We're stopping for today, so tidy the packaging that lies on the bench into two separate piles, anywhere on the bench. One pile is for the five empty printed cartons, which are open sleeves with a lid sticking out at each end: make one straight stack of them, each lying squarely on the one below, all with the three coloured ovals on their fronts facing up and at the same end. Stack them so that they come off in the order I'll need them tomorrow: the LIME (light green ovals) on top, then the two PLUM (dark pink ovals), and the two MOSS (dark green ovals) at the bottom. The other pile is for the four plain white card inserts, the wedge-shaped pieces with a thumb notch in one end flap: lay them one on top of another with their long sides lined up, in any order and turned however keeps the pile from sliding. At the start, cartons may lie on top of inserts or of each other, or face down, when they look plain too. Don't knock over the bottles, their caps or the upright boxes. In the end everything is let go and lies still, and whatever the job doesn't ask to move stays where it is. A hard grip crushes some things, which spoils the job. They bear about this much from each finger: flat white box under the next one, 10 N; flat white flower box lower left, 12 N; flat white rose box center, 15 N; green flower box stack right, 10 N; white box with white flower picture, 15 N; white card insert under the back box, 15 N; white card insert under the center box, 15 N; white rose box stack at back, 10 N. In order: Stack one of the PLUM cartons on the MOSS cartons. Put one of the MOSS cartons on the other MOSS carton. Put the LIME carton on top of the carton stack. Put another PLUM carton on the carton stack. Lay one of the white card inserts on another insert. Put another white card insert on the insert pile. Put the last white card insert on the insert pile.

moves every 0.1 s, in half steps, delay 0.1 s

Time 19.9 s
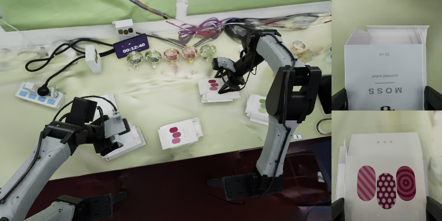C572 R554693340443578475494526596077 L459685286540590515540498408073

L500522502
L500522502
L500518502
L500514502
L500512502
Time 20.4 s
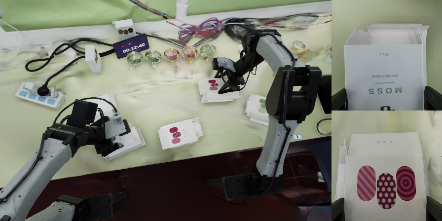C572 R554693340443578475494526596077 L459687286540590517540499408073

L500512502
L500512502
L500508500
hold
hold
